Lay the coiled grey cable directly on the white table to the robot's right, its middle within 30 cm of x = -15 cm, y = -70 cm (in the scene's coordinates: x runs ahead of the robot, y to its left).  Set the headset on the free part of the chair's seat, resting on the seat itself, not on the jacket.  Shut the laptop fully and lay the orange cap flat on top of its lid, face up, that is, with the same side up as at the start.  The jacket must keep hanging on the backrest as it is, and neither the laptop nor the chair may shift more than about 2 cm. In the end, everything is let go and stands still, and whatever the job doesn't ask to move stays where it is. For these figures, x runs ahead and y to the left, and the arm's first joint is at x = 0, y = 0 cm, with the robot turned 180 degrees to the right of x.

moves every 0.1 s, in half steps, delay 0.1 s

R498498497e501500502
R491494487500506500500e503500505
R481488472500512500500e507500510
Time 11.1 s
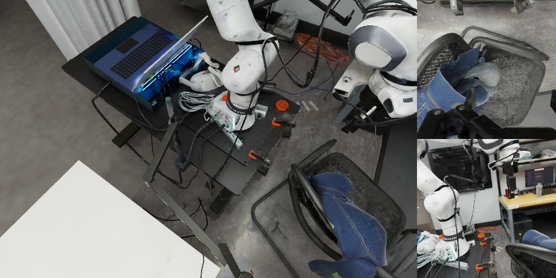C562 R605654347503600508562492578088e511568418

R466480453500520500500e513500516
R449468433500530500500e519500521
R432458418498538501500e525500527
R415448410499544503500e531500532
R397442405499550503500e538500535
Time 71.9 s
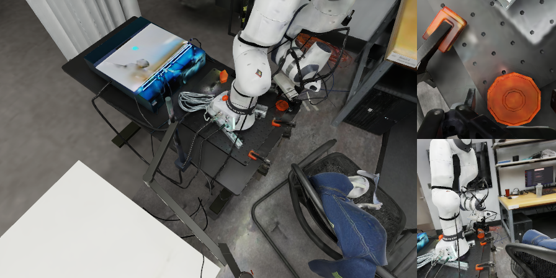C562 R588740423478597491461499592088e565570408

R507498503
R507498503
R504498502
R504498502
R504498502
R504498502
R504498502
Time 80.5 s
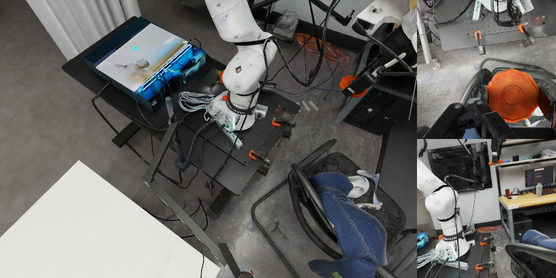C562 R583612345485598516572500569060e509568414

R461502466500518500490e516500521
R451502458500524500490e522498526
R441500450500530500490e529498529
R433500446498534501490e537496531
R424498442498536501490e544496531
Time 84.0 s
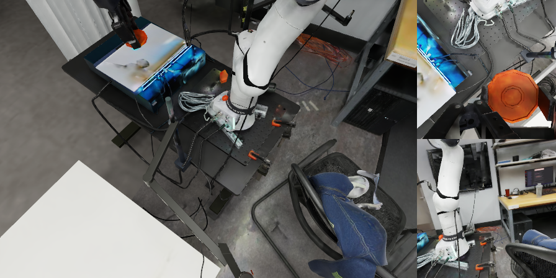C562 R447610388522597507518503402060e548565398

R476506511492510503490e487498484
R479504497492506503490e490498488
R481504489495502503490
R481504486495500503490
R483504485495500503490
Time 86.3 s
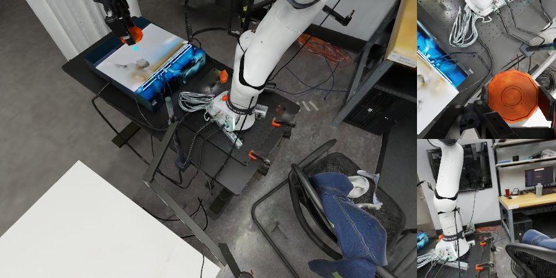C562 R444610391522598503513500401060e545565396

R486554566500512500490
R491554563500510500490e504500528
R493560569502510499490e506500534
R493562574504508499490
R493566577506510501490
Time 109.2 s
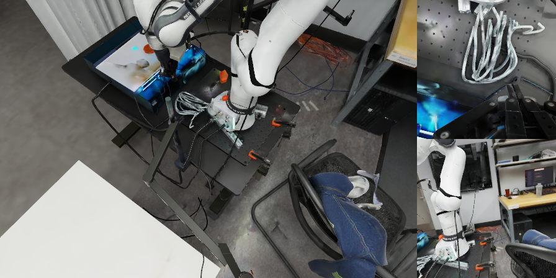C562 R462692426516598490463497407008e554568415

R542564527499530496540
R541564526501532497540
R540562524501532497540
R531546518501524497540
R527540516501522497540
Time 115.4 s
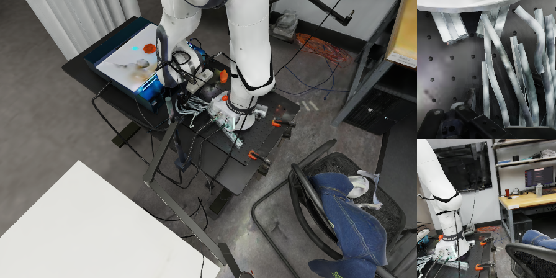C562 R479740429518597483434498424088e497572405

R494500502
R496500501
R496500501
R496500501
R496500501
R497500499
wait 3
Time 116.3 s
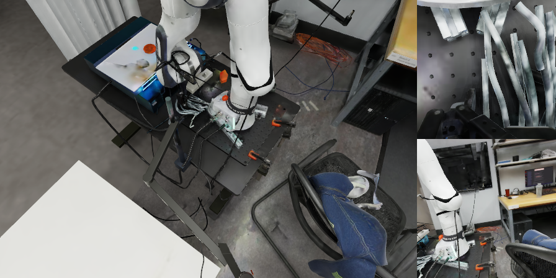C562 R479740429518597483435498424088e497572405

R499500498500500500460
R499500498500500500460
R499500498500500500460
R499500498500500500460
R499500498500500500460
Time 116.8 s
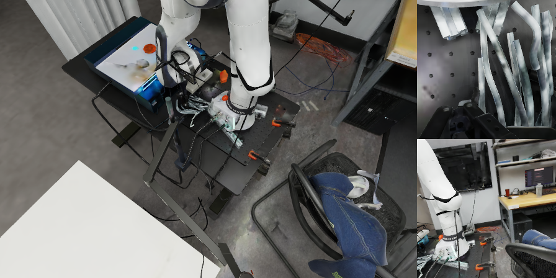C562 R478740429517597483435498424077e497572405

R499500498500500500460
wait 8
R500488500
R498476504
R499452506
R497430502
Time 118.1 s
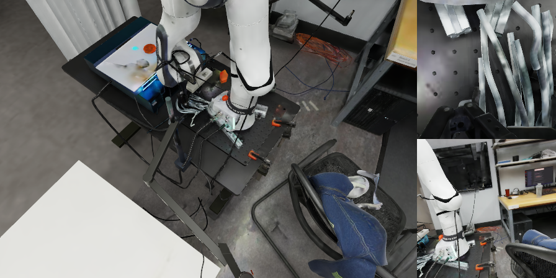C562 R479739431518597484436499423076e499571406

R496402483494504502490
R499380462491506504490
R501366454488508508490e795476569
R499354458489510509490e800496545
R491348465492506510490
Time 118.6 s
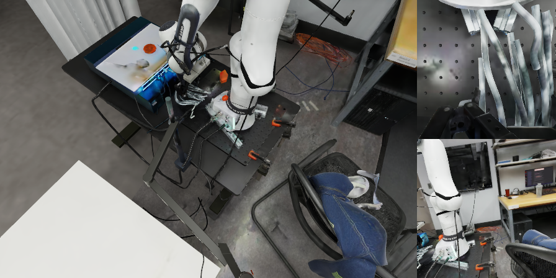C562 R478725434522596486438503421076e523566414

R487350466497502509490
R471356464500494507490
R460362464502486503490
R441372462506480501490
R429382458504474499490
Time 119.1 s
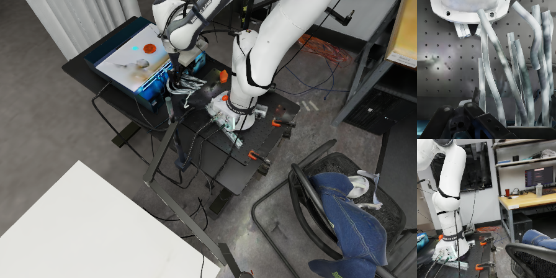C562 R472701429517597483441496419076e556568415

R418388448503472498490
R413392445501470494490
R441422457501478494490
R467454476502486492490
R493482490501494490490
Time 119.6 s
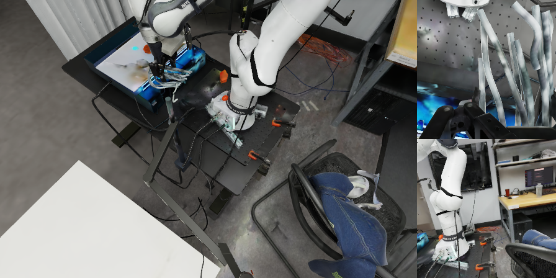C562 R457682422516598488456496410076e557569418

R507494496499498491490
R509496496497498492490
R508494495498500494490
R508494495498500494490
R508494495498500494490
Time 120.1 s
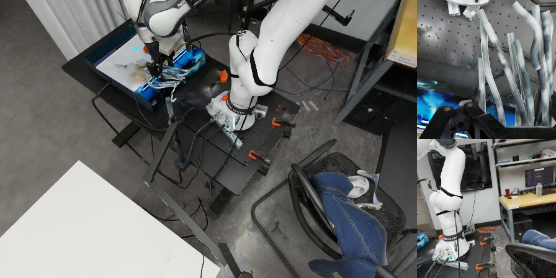C562 R456681421517598489457497410076e555568417

R508492495498500494490
R508492495498500494490
R508494495498500494490
R508494495498500494490
R508494495498500494490
R503492498500500493490e493498504
R493490504506504494490e482494498
R473486513516508495490e463488488
R449482521526512495490e439482476
R424480526537518495490e411476463
R399484528547520495490e383474450
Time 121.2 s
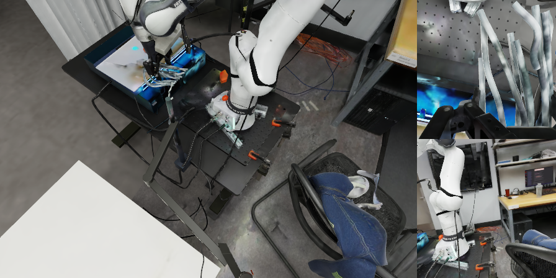C562 R452679422517598493455501411076e551567416

R375492525555522497490e358476440
R350504512558522500490e335484434
R329522488557520506490e315496433
R314542457553518508490e300514433
R305568422547518512490e290532439
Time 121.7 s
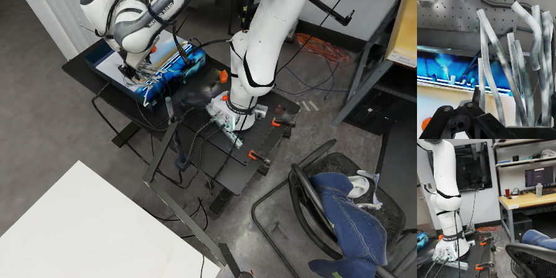C562 R430677421517597518445524420076e529564406

R303594386536516515490e286554447
R308618351525516520490e287574456
R359592392515512516490e344562471
R369604371507514517490e351576478
R377610346499518520490e357590486
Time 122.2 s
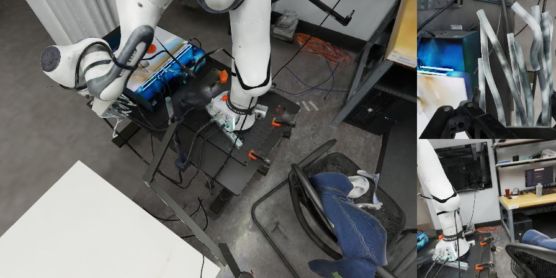C562 R402694396511594532438532429076e497572397

R378622303488524522490e353610491
R409594344490520518490e389588494
R417600327482524517490e388602497
R422596316474532515490e394612503
R423592292465540516490e394628510
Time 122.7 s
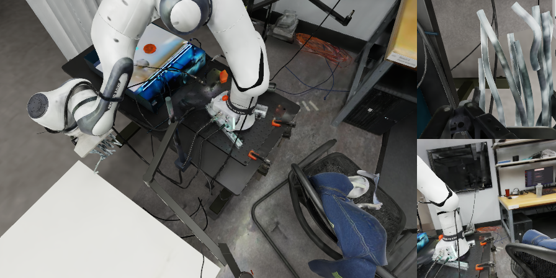C562 R387713364507597523428520434076e475588395

R426584283458546513490e398640512
R430570295456552510490e409642514
R432554320456554505490e423638515
R432538349458556501490e438630515
R436524377463552498490e451616513
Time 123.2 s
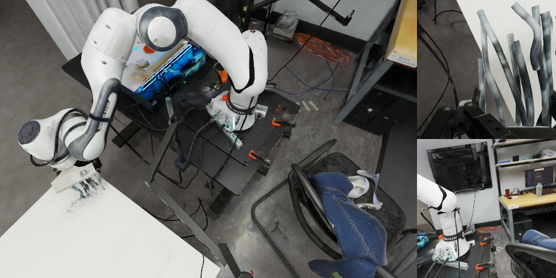C562 R379725330504600498413503450076e461607396

R443516403467546498490e463600510
R454510427474538498490e473578506
R469508449484528498490e482556502
R482508466493518500490e491534497
R492506474499510503490
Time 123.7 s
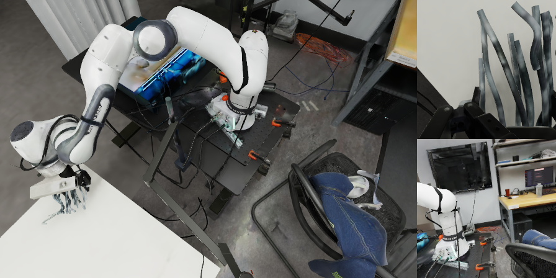C562 R370728313504597475403498475076e454623400

R500504481502506503490
R503504483505504504490
R505502485505504504490
R503504486505504504490
R503504486505504504490
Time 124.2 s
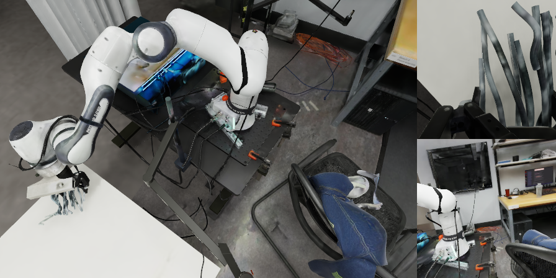C562 R369728312504596473403498477076e454625400

R504506488505502504490
R506506487505502504490
R506506487505502504490
R506506487505502504490
R506506487505502504490
R506506487505502504490
R506506487
R505504489
R503502493
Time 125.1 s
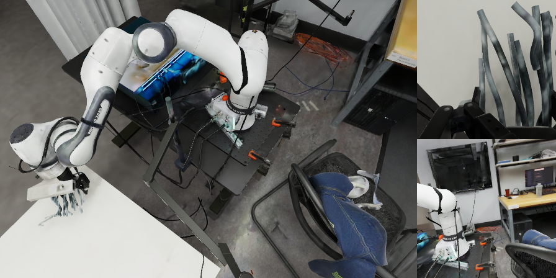C562 R369728311503597475402497478076e454625399

hold
hold
hold
R499524503
R499546503
R501560502
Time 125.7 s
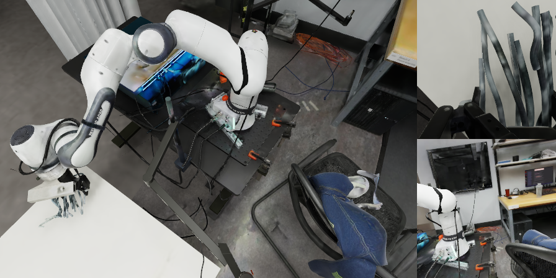C562 R369729310503597475402497478076e453626399

R499564503
R497554499
R493542500e498514475
R490530499e500508474
R492524498
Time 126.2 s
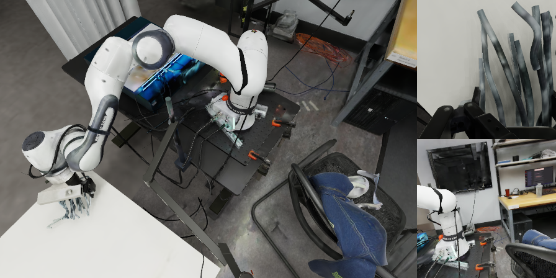C562 R370739311503597475402497479076e452630398

R495518496
R496514498
R496514498
R497518499
R496516498
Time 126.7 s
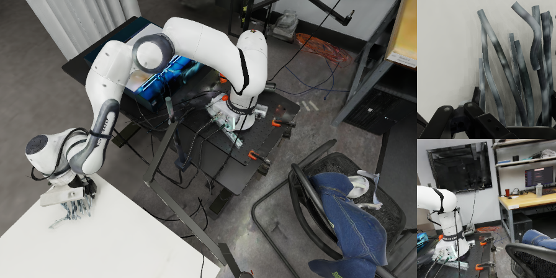C562 R370742311501597476402496479076e452632396

R498512497e501498480
R498506497e502496482
R498502497
R497496499
R497494502
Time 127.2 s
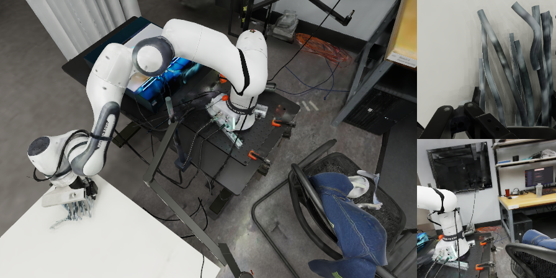C562 R370745310502597476402497480076e452633395

R497496502
R499496503
R499496503
R501496502
R501496502
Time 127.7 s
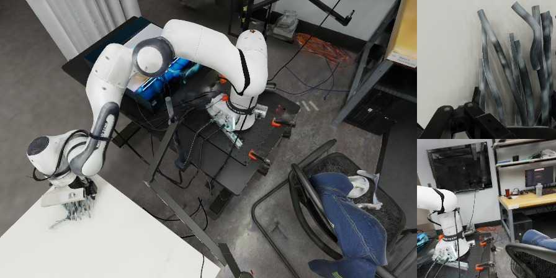C562 R369745310502597475402497480076e452633394

R501494502
R501494502
R501496502
R501496502
R502496503
R502496503500498500514
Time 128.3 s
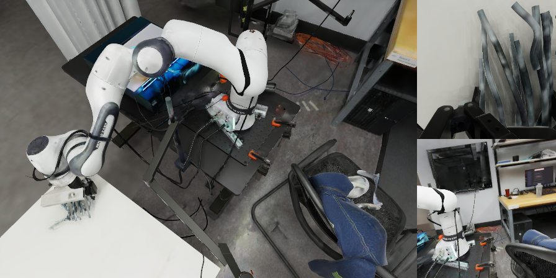C562 R369745310502597475402497479076e452633394

R502496503500498500511
R502496503502498499511
R505496504502498499505
R505498504
R508500504
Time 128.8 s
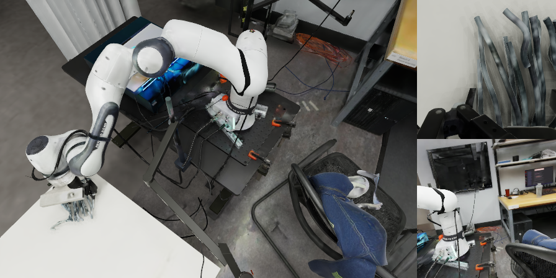C562 R368744310501597475402496479087e452633394

R508502504
R509502506
R509502506
R509502506
R509502506
R508480512
R507456517
R505434523
R510420529
